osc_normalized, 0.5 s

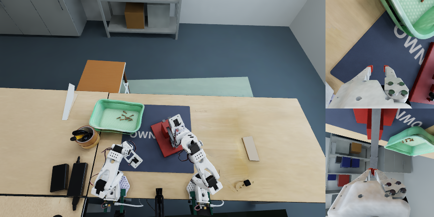R 203 -52 200, 73 43 -53, -52 85 -2, 0. L 149 145 68, 28 -7 -96, 68 -69 25, 20. Camera -103 -3 871, 52 -1 -85, 2 -100 2

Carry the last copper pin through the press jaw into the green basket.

[-0.002, 0.002, 0.002, 0.000, 0.000, 0.000, 1.00, -0.140, -0.064, -0.126, 0.149, 0.218, -0.463, 0.65]
